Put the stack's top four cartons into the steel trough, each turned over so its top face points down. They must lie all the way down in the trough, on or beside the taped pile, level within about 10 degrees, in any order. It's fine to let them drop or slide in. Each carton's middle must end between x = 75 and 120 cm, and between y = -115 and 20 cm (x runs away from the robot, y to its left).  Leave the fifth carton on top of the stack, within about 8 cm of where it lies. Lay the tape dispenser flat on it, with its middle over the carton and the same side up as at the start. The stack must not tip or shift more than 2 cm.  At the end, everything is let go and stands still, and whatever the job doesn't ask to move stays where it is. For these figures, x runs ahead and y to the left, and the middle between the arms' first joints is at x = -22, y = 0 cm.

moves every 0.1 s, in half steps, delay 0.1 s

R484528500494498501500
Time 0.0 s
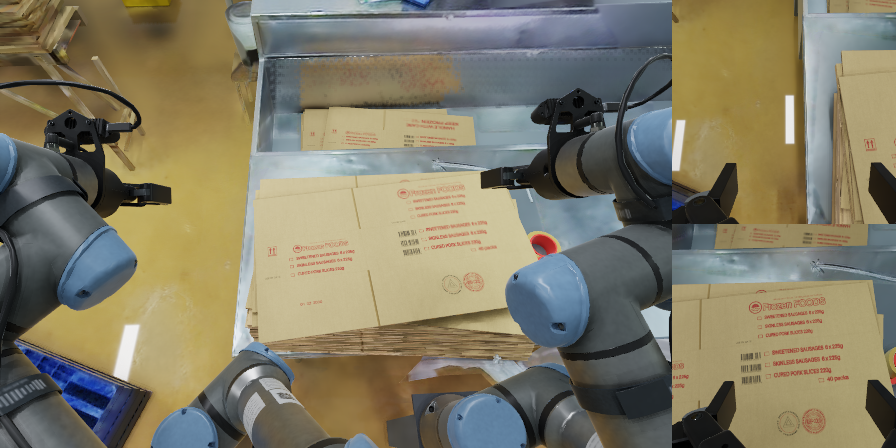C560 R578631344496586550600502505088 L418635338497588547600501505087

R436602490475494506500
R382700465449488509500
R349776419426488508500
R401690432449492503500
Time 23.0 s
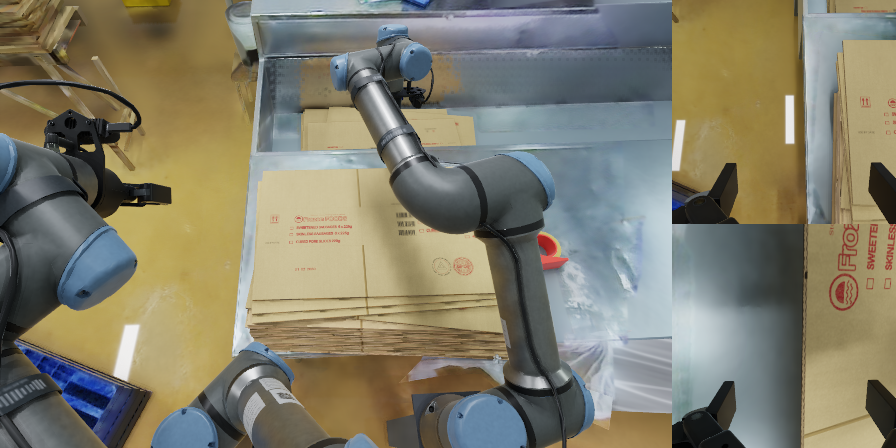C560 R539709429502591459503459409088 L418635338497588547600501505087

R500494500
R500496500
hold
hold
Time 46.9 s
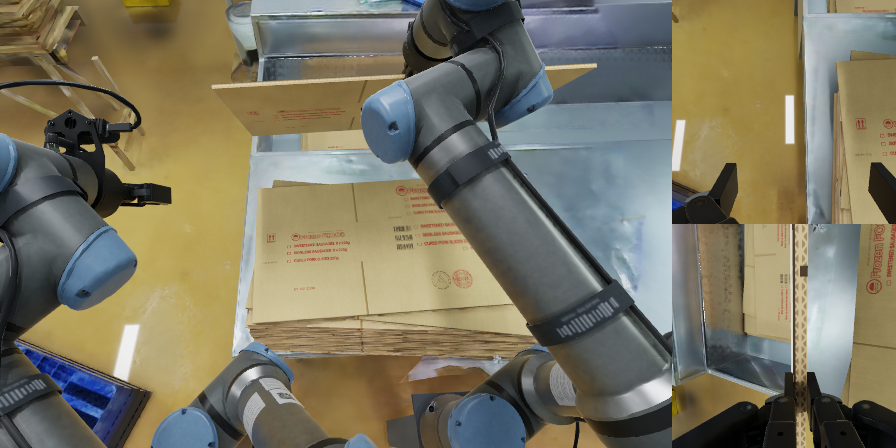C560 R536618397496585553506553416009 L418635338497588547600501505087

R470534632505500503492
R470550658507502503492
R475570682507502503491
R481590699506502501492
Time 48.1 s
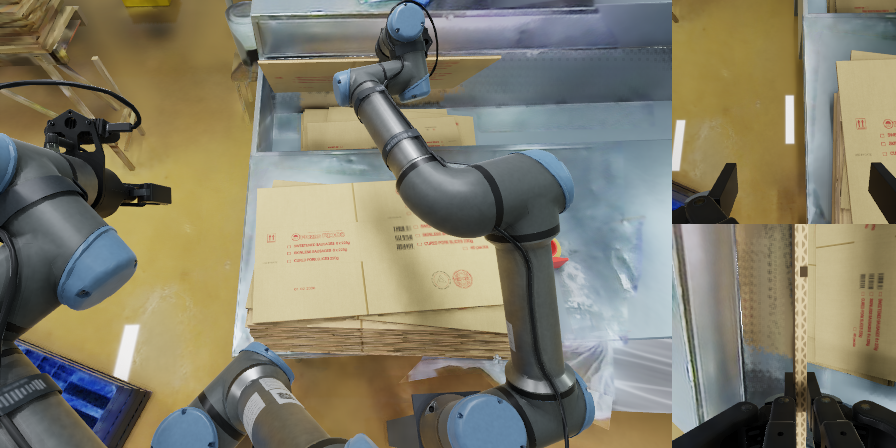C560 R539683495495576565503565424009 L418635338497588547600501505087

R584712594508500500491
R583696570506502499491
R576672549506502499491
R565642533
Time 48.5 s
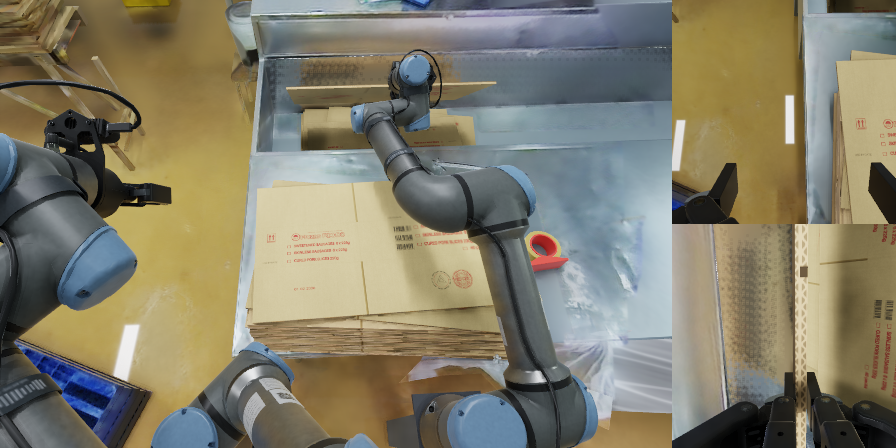C560 R554720511496572569503569428009 L418635338497588547600501505087

R549606520504500499491
R531566510
R513530503
R504510501
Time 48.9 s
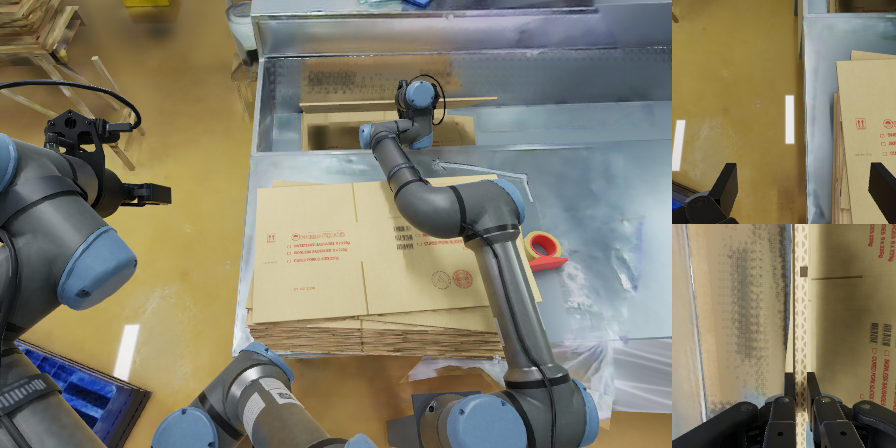C560 R561738515497571570503571429009 L418635338497588547600501505087

R502504500
R502506500
R502504500
hold
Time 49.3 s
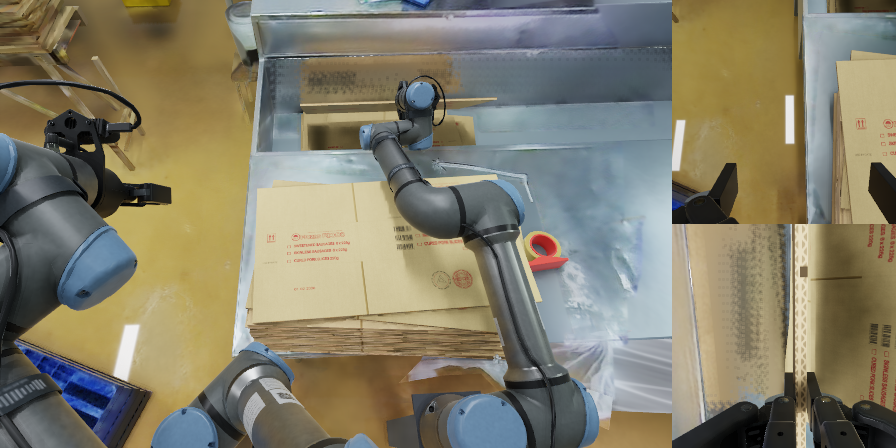C560 R562738515497571571503571429009 L418635338497588547600501505087

hold
hold
hold
R502500500500500500540
R500498500500500500540
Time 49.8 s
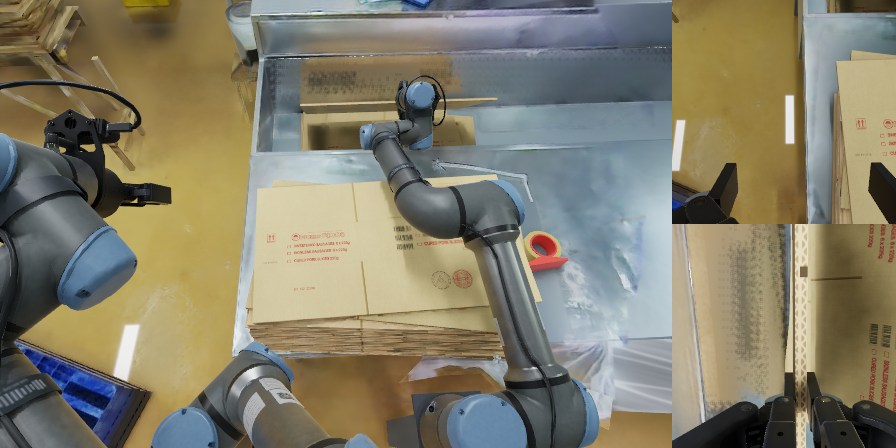C560 R562738515497571570503571429009 L418635338497588547600501505087

R501490496500500500540
R500480492500500500540
R499452478500500500540
R501430467500500500540
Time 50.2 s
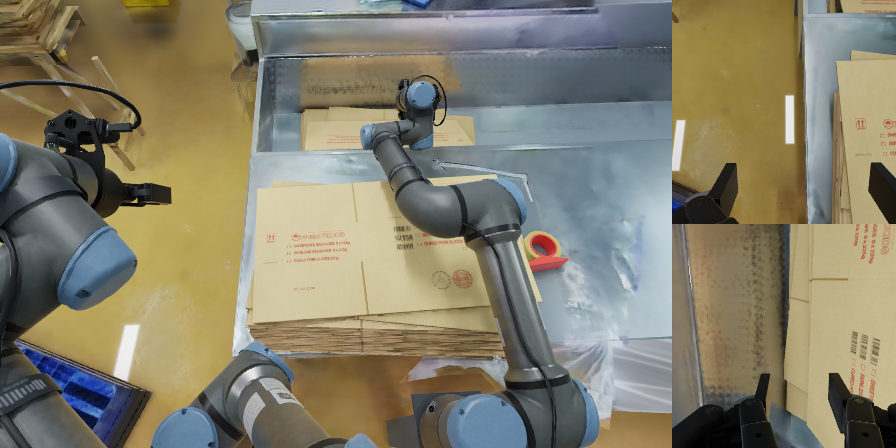C560 R562737514497571570503570429048 L418635338497588547600501505087

R498444474502500500534
R498472490502500500522
R496496501502500500510
hold
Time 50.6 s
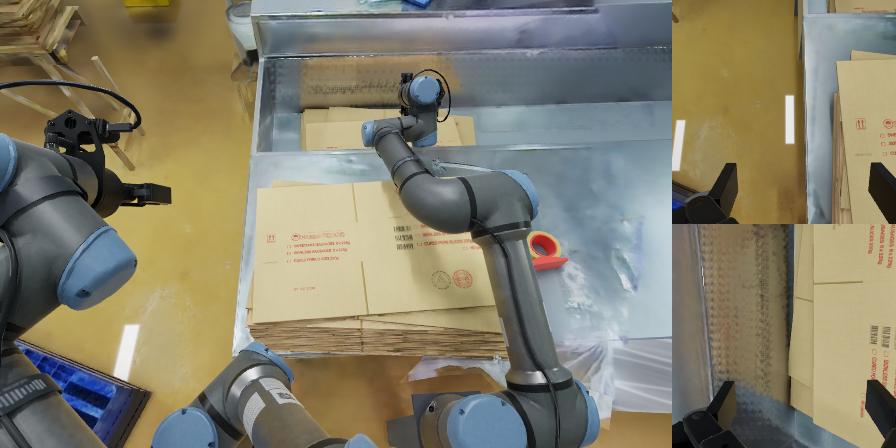C560 R562729510497571571503571429087 L418635338497588547600501505087

hold
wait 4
R498500498498500500500
R490502490492498502500
R479508480484498502500
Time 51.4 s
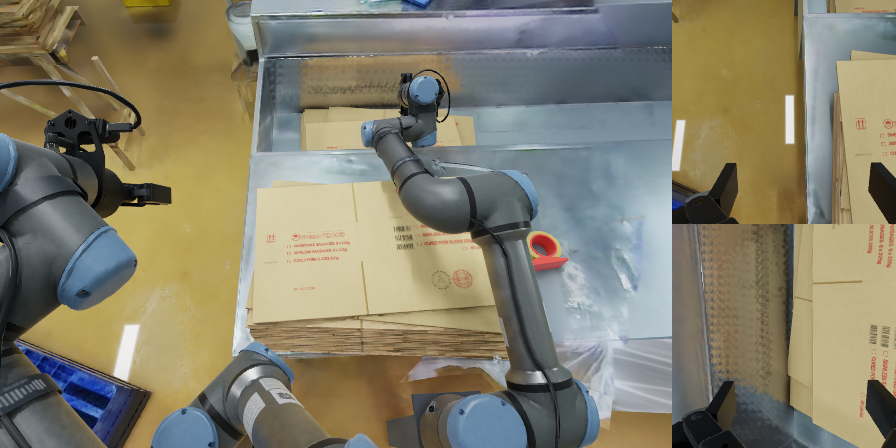C560 R562730510497571570503570429088 L418635338497588547600501505087

R468510466478496501500
R459516452471496500500
R453516435465494500500
R449514419459496501500
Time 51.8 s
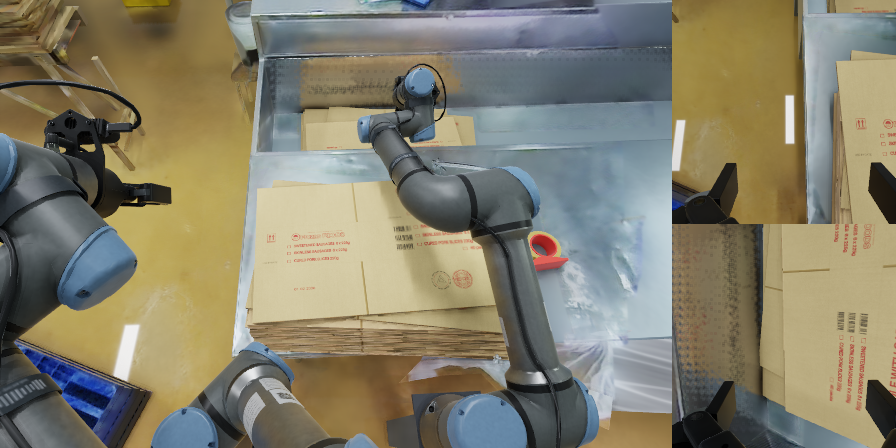C560 R556732503495581558505558419088 L418635338497588547600501505087

R448512403455496500500
R447506389451496501500
R448500376449496499500
R453492363448496497500
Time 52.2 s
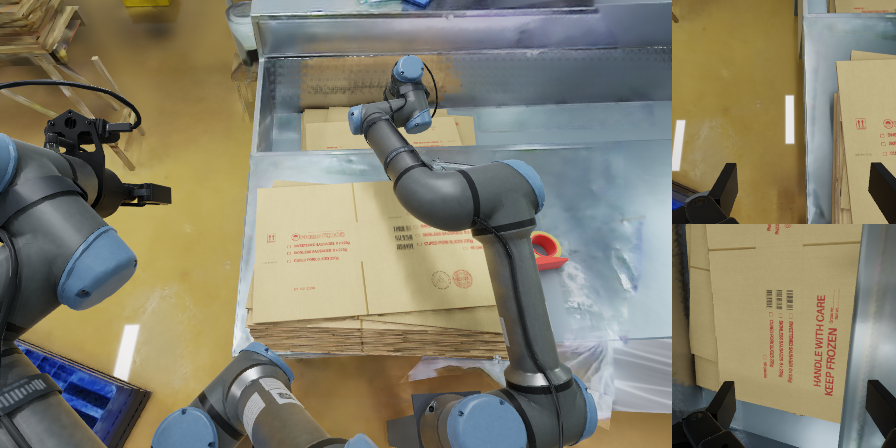C560 R545734481494596527508528404088 L418635338497588547600501505087

R457484354448498495500
R464474348450498495500
R470466349450500495500
R475458352454500494500
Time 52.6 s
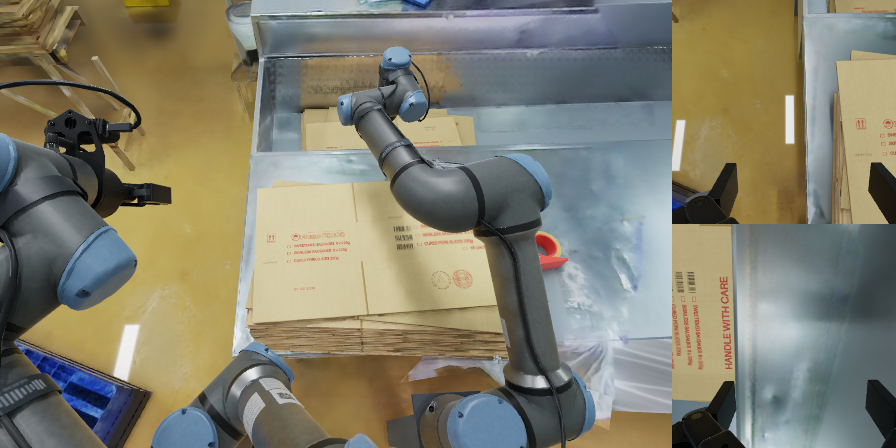C560 R539731457497600498509498400088 L418635338497588547600501505087

R481454361456500494500
R486452372462500494500
R489456388466500493500
R492460408472500494500
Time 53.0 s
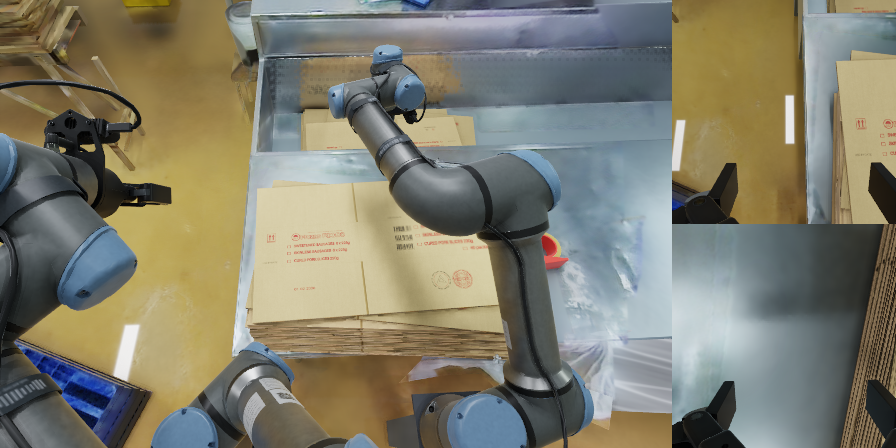C560 R536723432501596471509471405088 L418635338497588547600501505087

R495468431480500494500
R499480459489502498500
R498492482
R499498496
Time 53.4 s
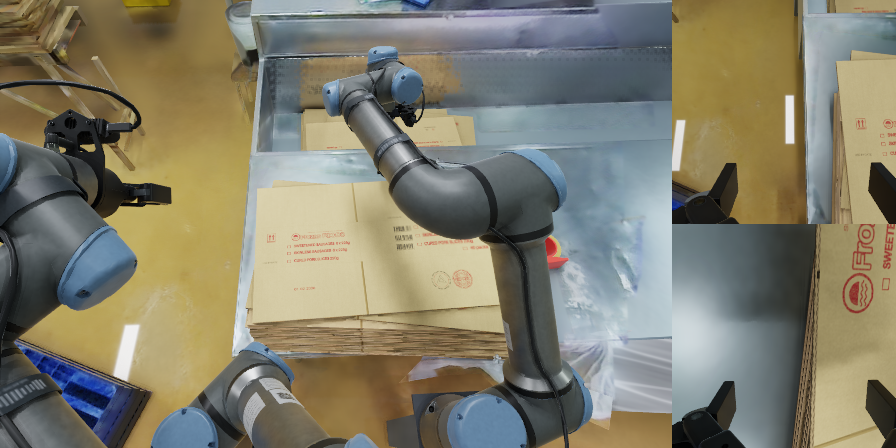C560 R534718420503592460508460409088 L418635338497588547600501505087

hold
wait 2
R502506491494500499492
R502516483489500498492
R503524477487500499492
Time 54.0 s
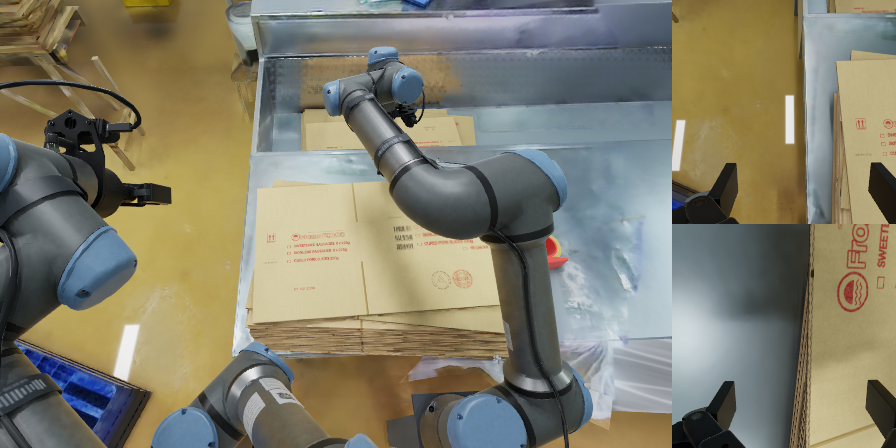C560 R535718419503591458507458410084 L418635338497588547600501505087

R503526475487500499500
R501524477487500499500
R502524479489500498492
R500520484492500500492
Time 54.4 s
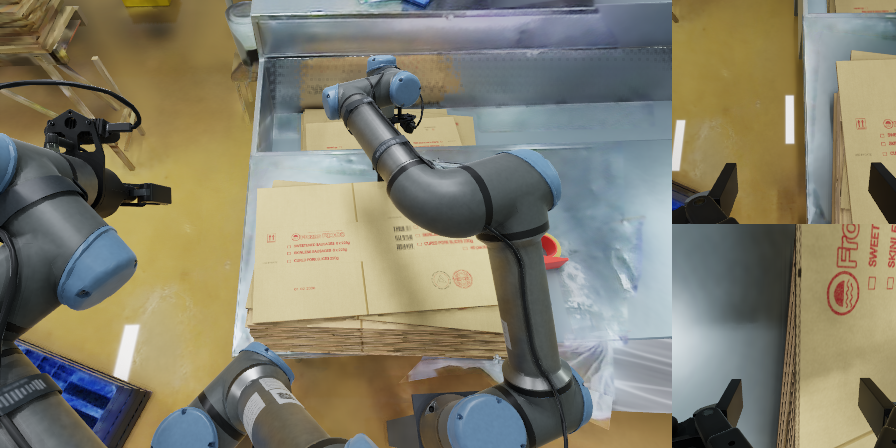C560 R535722415504587451507451413080 L418635338497588547600501505087

R502518481492498500492
R500518484492498500500
R501518485492500500500
R499518488492500500500
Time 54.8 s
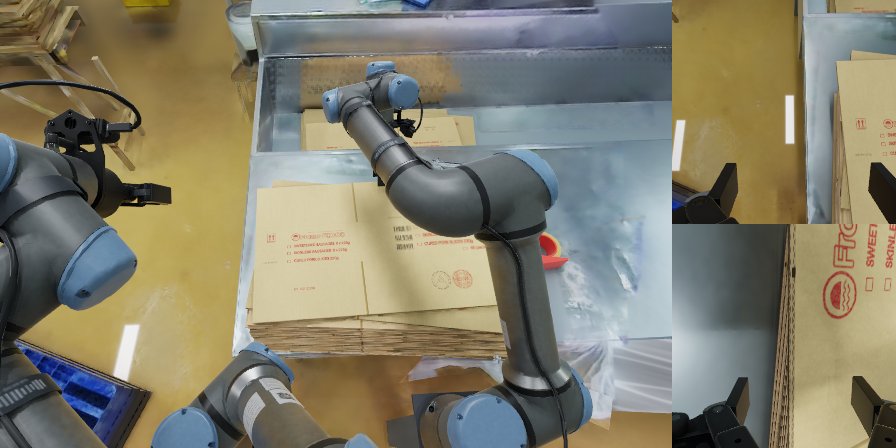C560 R535724412504585447507447416071 L418635338497588547600501505087

R499514488494500499500
R502512489494500499500
R502512489
R501508494
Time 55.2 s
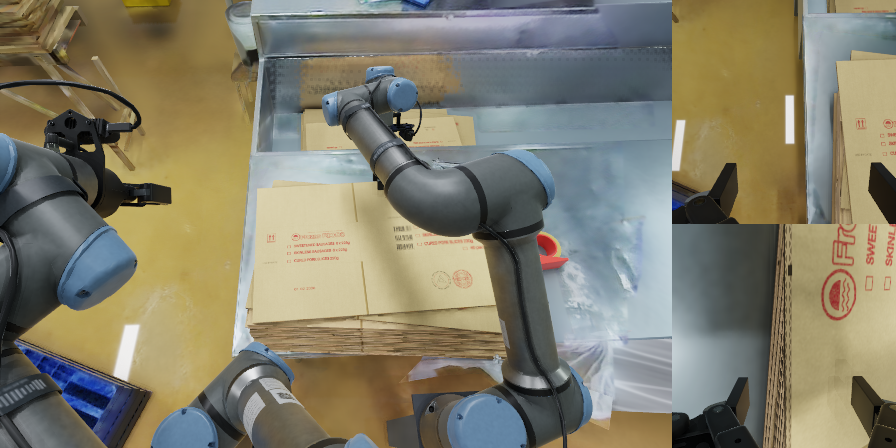C560 R535726409504583444507444418071 L418635338497588547600501505087

R501508494498500498488
R501504494498500500488
R500504492498500500488
R500506492
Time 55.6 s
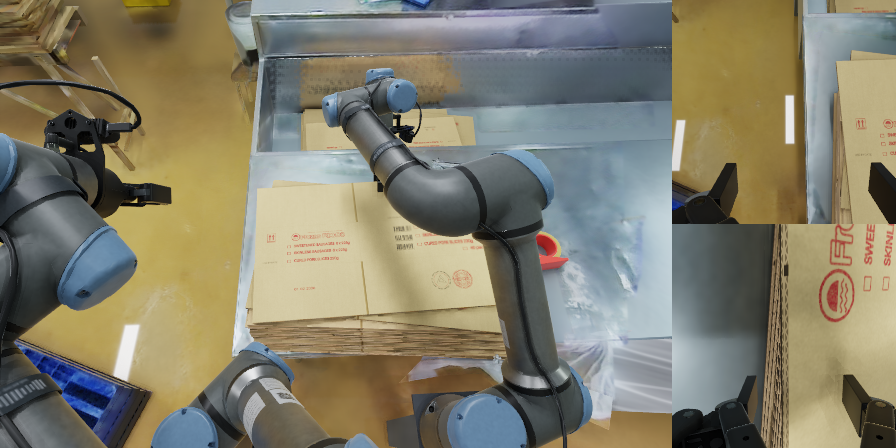C560 R536727408505582443507442419060 L418635338497588547600501505087

R501502494
R501502494
R499502496
R499500494502500500488
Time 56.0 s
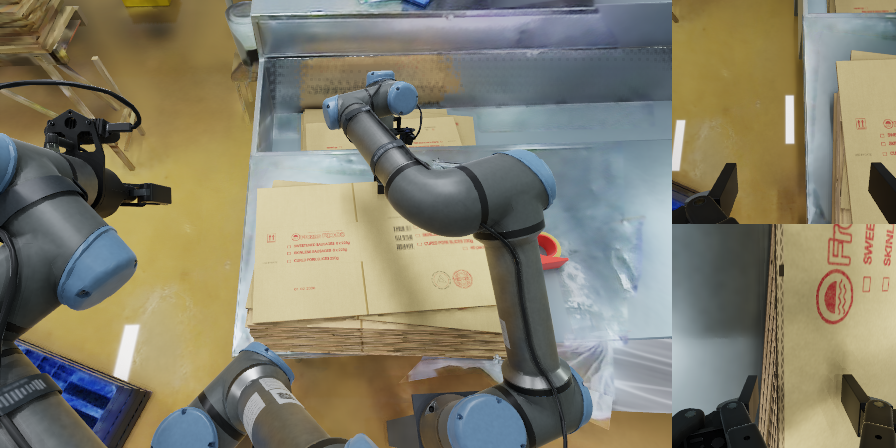C560 R536728407504582442507442419059 L418635338497588547600501505087

R499500494502500500488
R499498494500500500488
R499502496
R499502494
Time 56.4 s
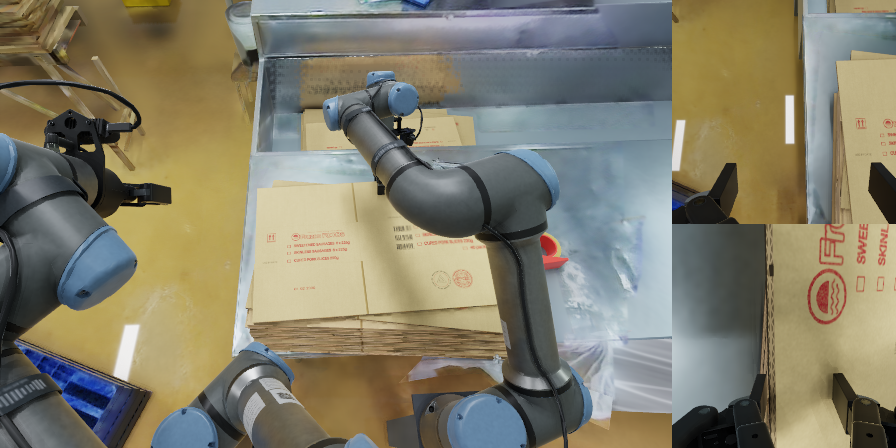C560 R536727406504582443507443418048 L418635338497588547600501505087

R501504494
R501502494
R499500496500498500460
R500500498500498500460
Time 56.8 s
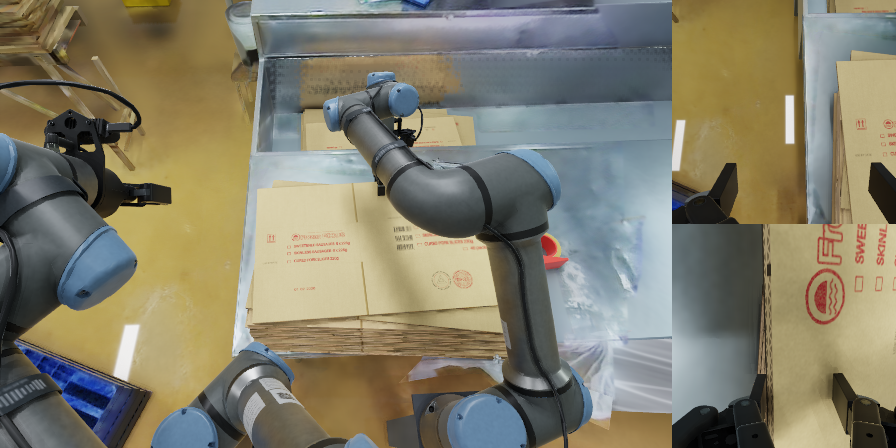C560 R536727405504582443507443418048 L418635338497588547600501505087

R498500500500500500460
R498500500500500500460
R498500500500500500460
R500500500500500500460
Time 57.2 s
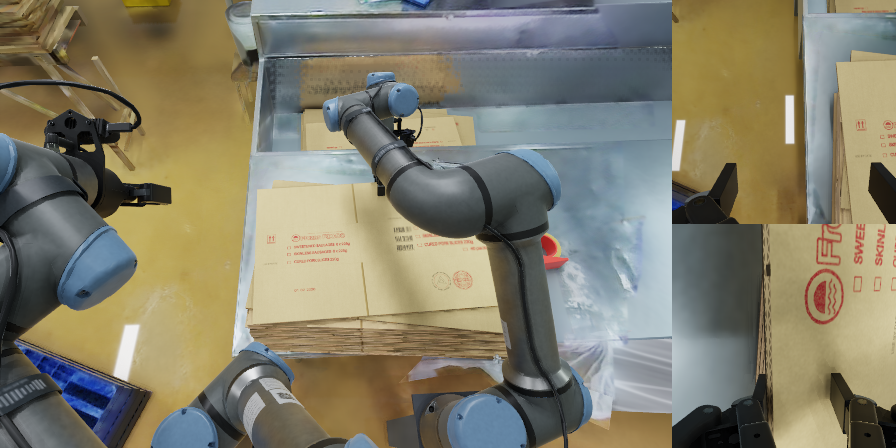C560 R536727405504582443507442419045 L418635338497588547600501505087

R499494506
R499490513
R499446506
R501408496
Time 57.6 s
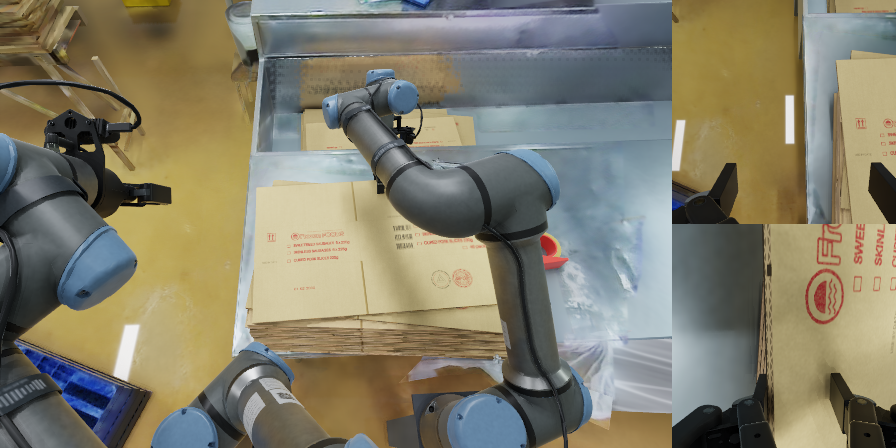C560 R535724406504582443507442419043 L418635338497588547600501505087

R503376487502500500460
R501374487504500499462
R500376484504500499465
R500376484506500501469
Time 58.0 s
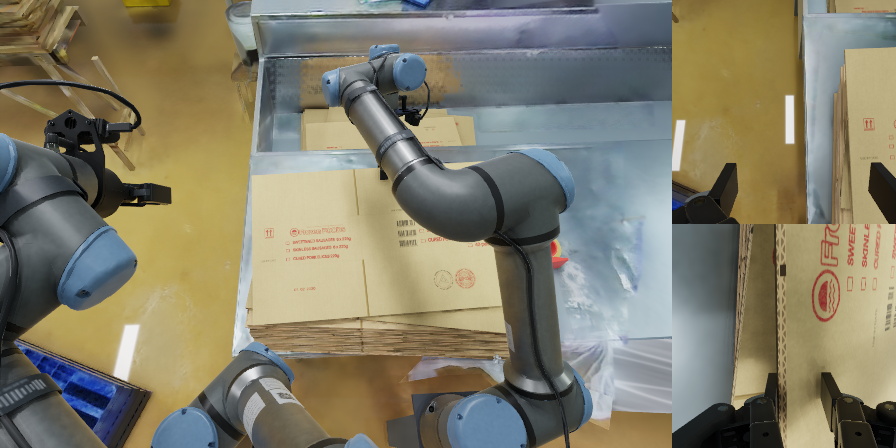C560 R536704404505582443507443418030 L418635338497588547600501505087

R502378481508500500472
R502376481511500502475
R502376479513500501476
R502376479515500501478
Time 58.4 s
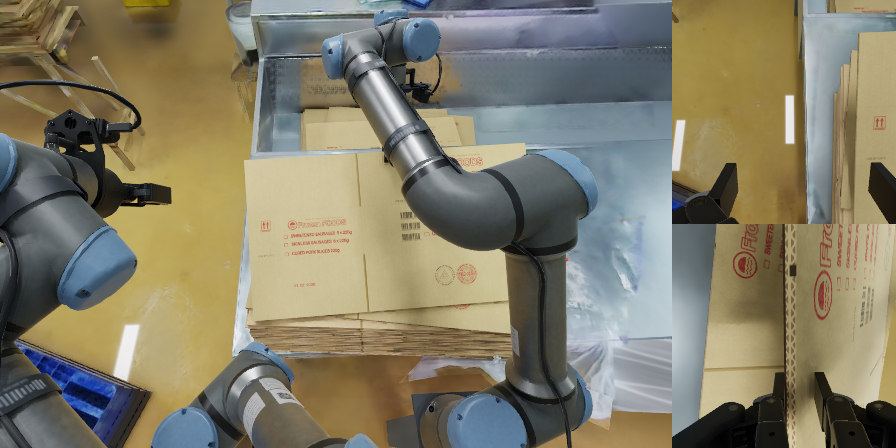C560 R536682401504585448507448415021 L418635338497588547600501505087

R503378477516500500480
R503378477519500502481
R503378475521500502482
R502378473523500501483
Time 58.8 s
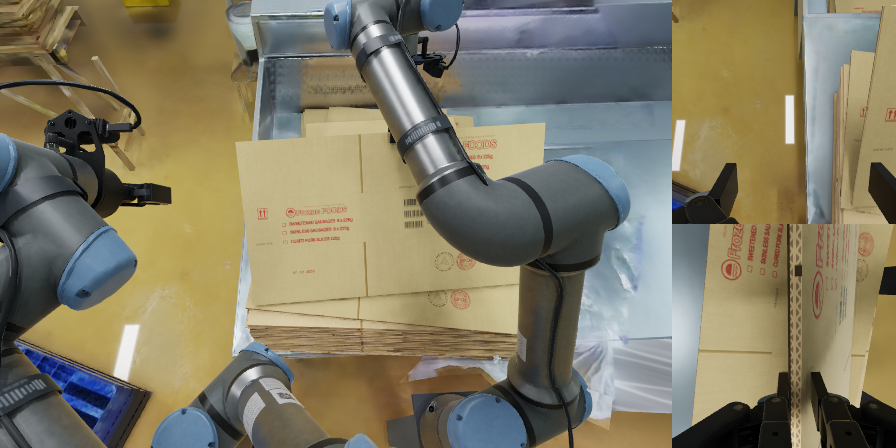C560 R536659397503590457507457410016 L418635338497588547600501505087

R502380473527500502485
R502378473530500504486
R503382475533500503487
R503384475535500502488
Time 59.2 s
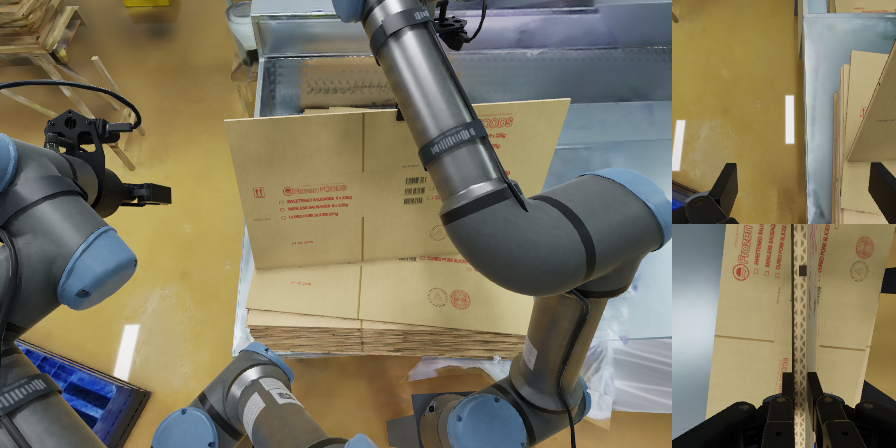C560 R537637392502597474508474404010 L418635338497588547600501505087

R501424487540500503491
R500462500542500503491
R500490508542500503491
R500488508542500503491
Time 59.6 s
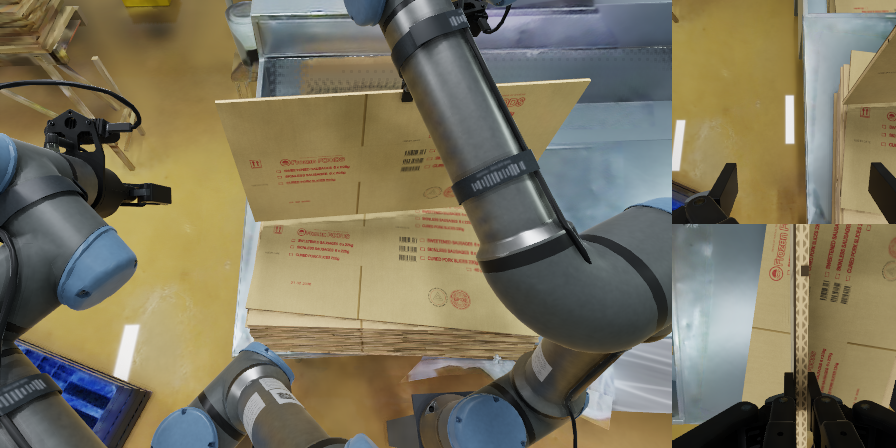C560 R537624391500600499508499400009 L418635338497588547600501505087

R500488508542500505491
R500488508544500505491
R500486508544500503491
R500486508542500503491
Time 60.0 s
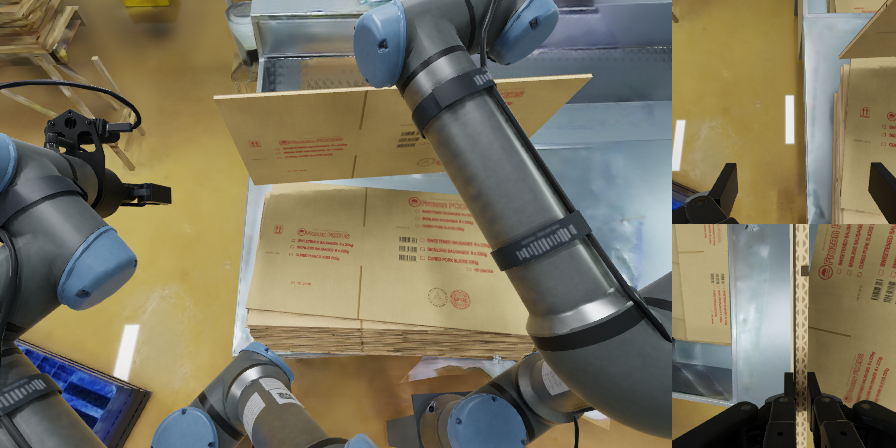C560 R537622393497595530508530405009 L418635338497588547600501505087

R500486508542500503491
R500488508542500505491
R499492504527502502491
R500496500511502502491
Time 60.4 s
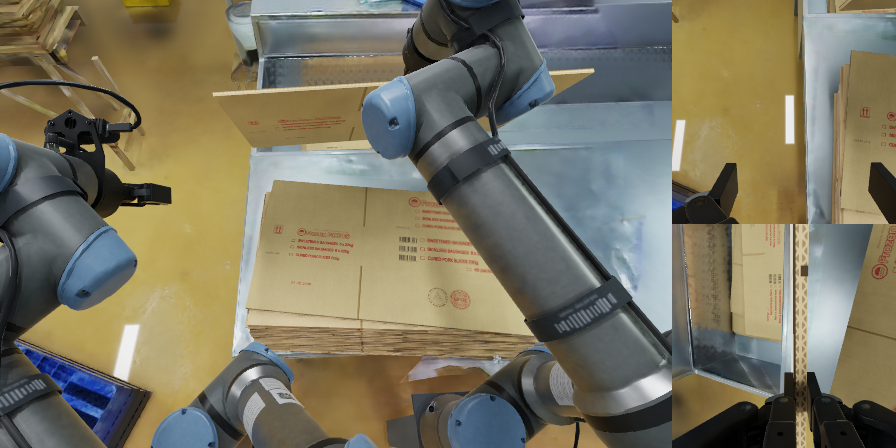C560 R537620394496586551507551414009 L418635338497588547600501505087

hold
hold
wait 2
R500500508
R492504530
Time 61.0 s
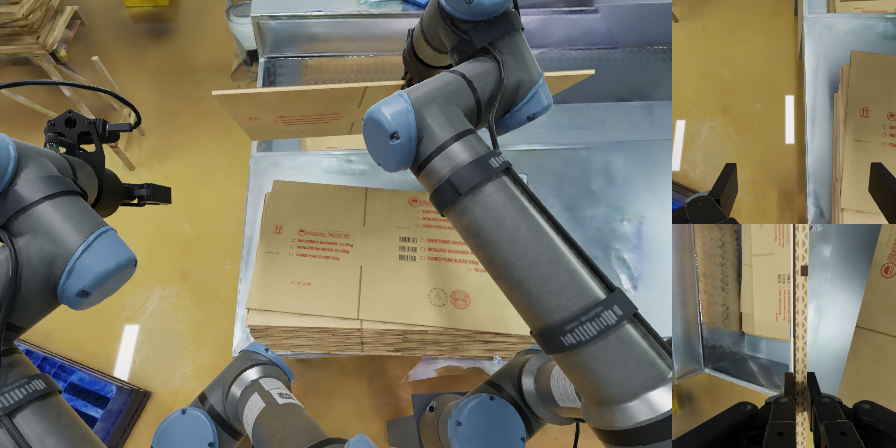C560 R536620394496585553507553415009 L418635338497588547600501505087

R483510563502500500491
R475520600504500501491
R470532632
R470548658505500503491
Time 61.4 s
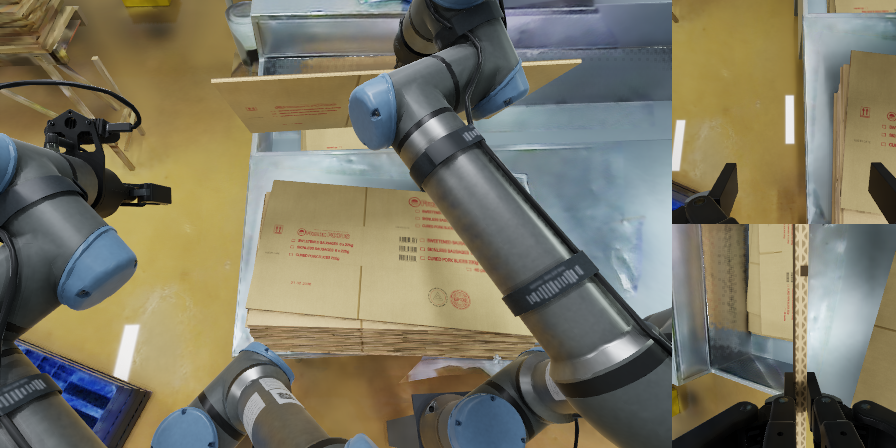C560 R533622407495584554506554416009 L418635338497588547600501505087

R473566680507502503491
R480588697507502503491
R491612709506502501491
R505638714508502500491
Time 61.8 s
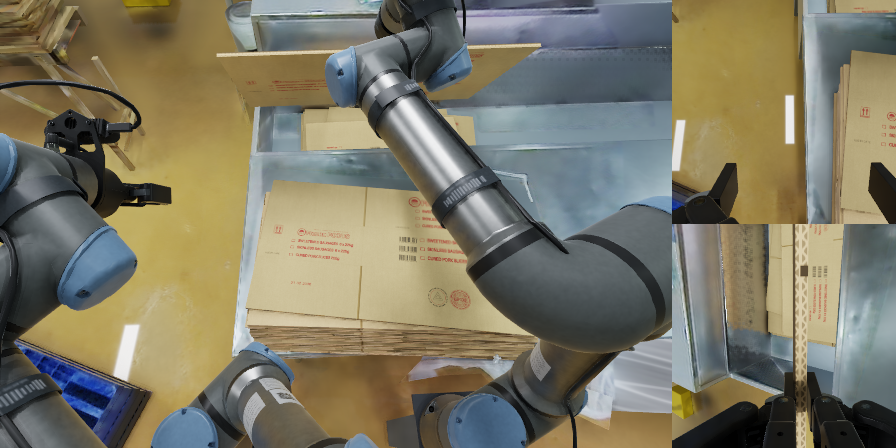C560 R529635440495582557505558418009 L418635338497588547600501505087

R521662713510502500491
R535682703509502502491
R552698689508502500491
R564712668508502500491
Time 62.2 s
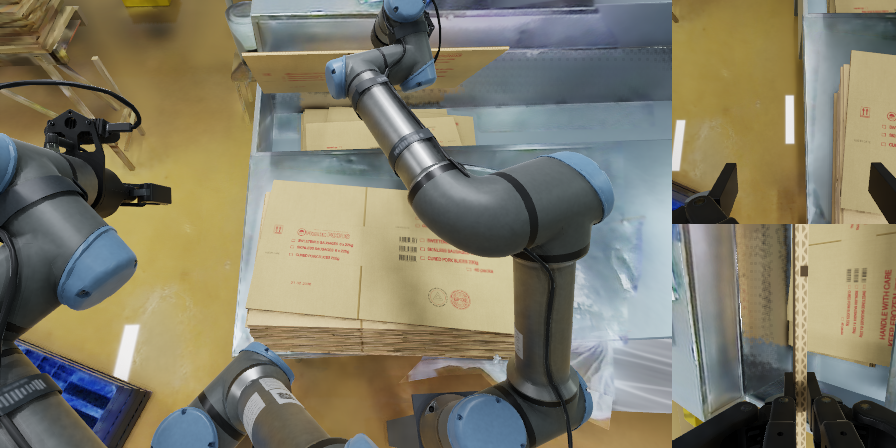C560 R534669483495578563503563422009 L418635338497588547600501505087

R575718645510502498491
R582718619508500500491
R584708594508500498491
R581692570508502498491
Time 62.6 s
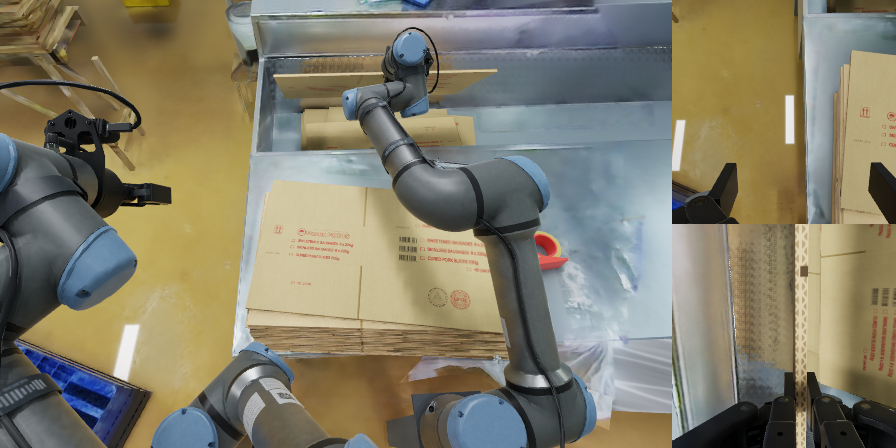C560 R548708507495574567503567426009 L418635338497588547600501505087

R572668549508502498491
R563640533
R548606520504500499491
R529566510
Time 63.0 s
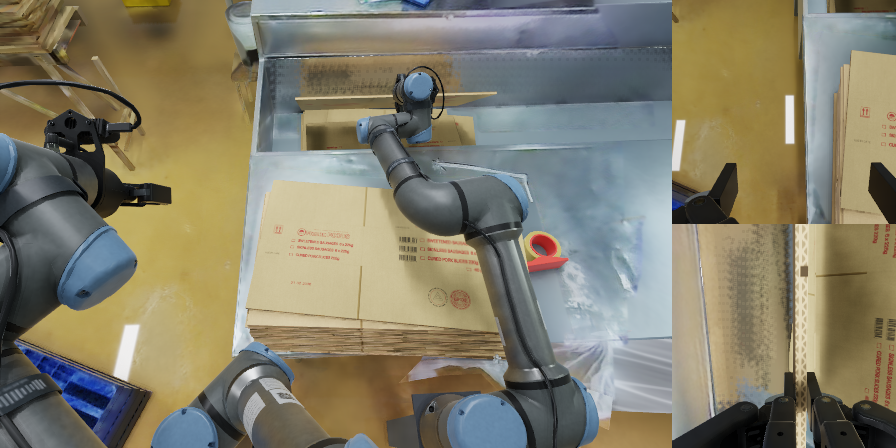C560 R560735515497571570503570429009 L418635338497588547600501505087

R513530503
R504508501
hold
hold
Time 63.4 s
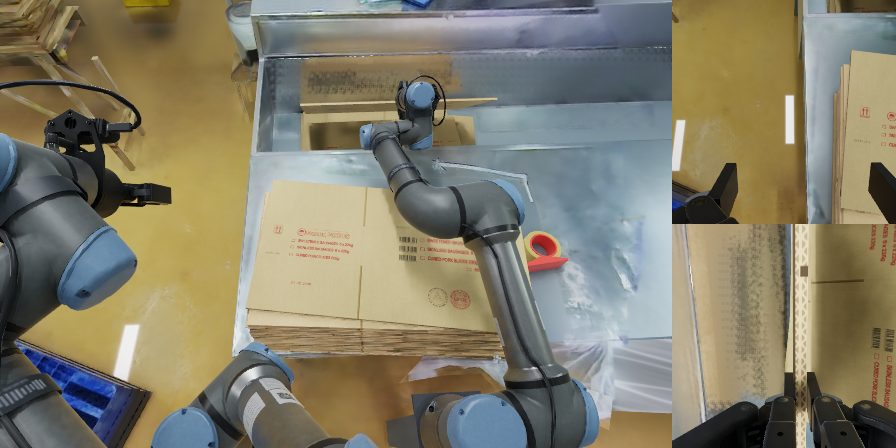C560 R562738515497571571503571429009 L418635338497588547600501505087

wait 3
R500498500500500500540
R500496500500500500540
R501488496500500500540
R500480492500500500540
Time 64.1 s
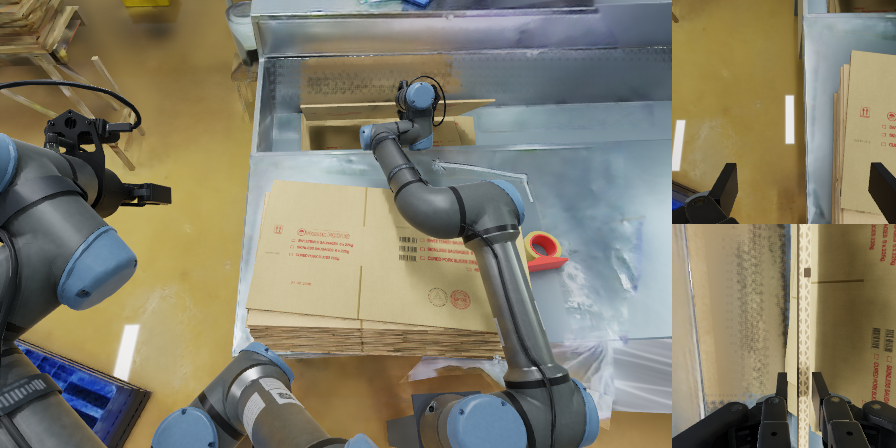C560 R562738515497571571503571429024 L418635338497588547600501505087

R501454477500500500540
R500434465500500500540
R500446473500500500534
R498474490500500500522
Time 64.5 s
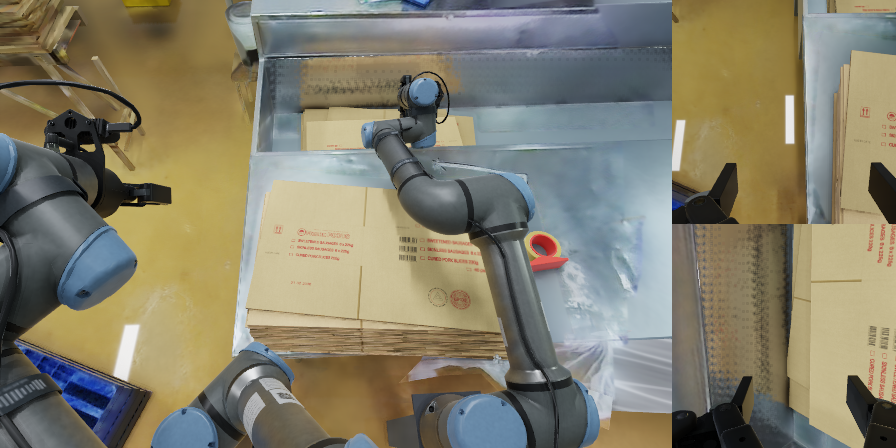C560 R562731511497571571503571429072 L418635338497588547600501505087

R498498500500500500510
R498504498
R498504498
R498504498
R498504498
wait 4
R511500495498500498500
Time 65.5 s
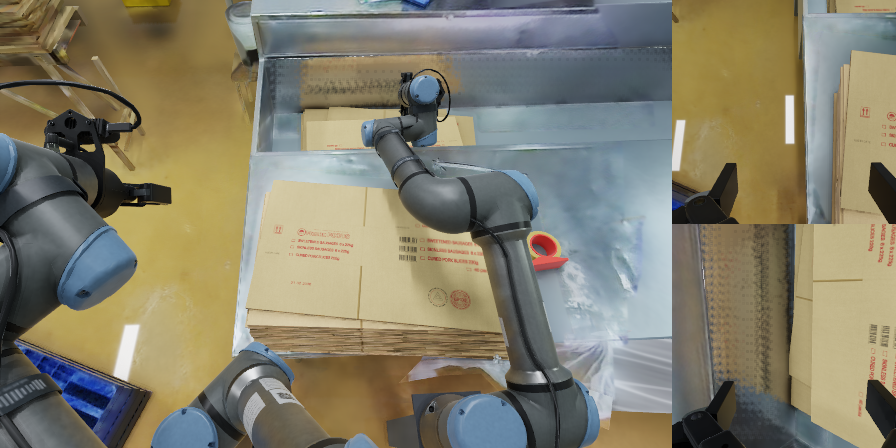C560 R562729510497571571503571429088 L418635338497588547600501505087

R545494482493500495500
R593486459486500493500
R642470431479500490500
R676468397473498488500
